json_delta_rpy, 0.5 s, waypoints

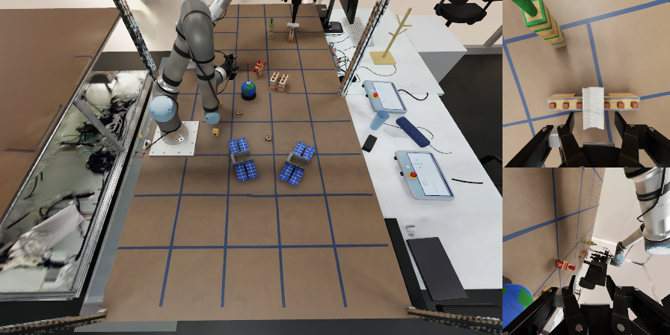R 342 49 191, 43 88 -20, -14 29 95, 55. L 768 687 108, 0 0 -100, 20 98 0, 69. Camera 434 -1131 991, -1 49 -87, 100 -1 -1

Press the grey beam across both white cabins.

{"right": {"position": {"x": 0.0, "y": -0.1, "z": 0.1}, "rotation": {"roll": -0.1, "pitch": 0.1, "yaw": 0.0}}, "left": {"position": {"x": 0.0, "y": 0.0, "z": -22.5}}}
